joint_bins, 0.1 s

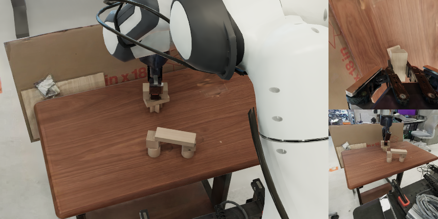R joints 3 37 1 -103 -1 141 -72, 650 45 60, 0 1 -100, -98 22 0, 30. Camera -173 254 944, 64 -18 -75, -26 -96 1

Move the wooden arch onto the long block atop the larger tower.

128 122 128 125 129 124 129 0
